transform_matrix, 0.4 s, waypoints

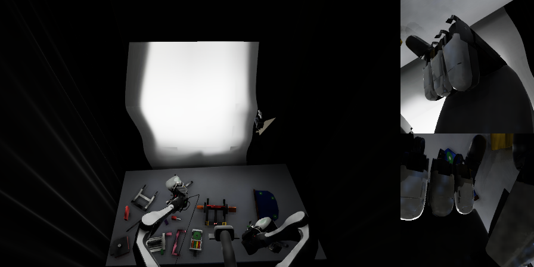R 266 -343 19, -21 -42 -88, -89 46 0, 35, tips 31 105 75, 33 44 81, 25 75 10, 40 75 -2, 55 74 -18. L 600 169 19, 49 -61 -62, 78 62 0, 26, tips 35 -100 69, 35 -47 71, 16 -73 11, 31 -72 -4, 44 -72 -18. Camera -56 55 1193, 70 -2 -71, -4 -100 -2
right matrix: -0.405 -0.889 -0.213 0.266 -0.786 0.457 -0.416 -0.343 0.468 -0.001 -0.884 0.019; gripper: 0.035; thumb: 0.031 0.105 0.075; index: 0.033 0.044 0.081; middle: 0.025 0.075 0.010; ring: 0.040 0.075 -0.002; little: 0.055 0.074 -0.018
left matrix: -0.387 0.784 0.486 0.600 0.491 0.621 -0.611 0.169 -0.781 0.002 -0.625 0.019; gripper: 0.026; thumb: 0.035 -0.100 0.069; index: 0.035 -0.047 0.071; middle: 0.016 -0.073 0.011; ring: 0.031 -0.072 -0.004; little: 0.044 -0.072 -0.018

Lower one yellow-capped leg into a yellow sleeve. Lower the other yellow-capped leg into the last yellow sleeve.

right matrix: -0.404 -0.889 -0.215 0.263 -0.786 0.458 -0.416 -0.346 0.468 0.001 -0.884 0.011; gripper: 0.032; thumb: 0.031 0.106 0.075
left matrix: -0.383 0.785 0.487 0.603 0.492 0.619 -0.612 0.164 -0.782 0.006 -0.624 0.012; gripper: 0.033; index: 0.035 -0.048 0.071
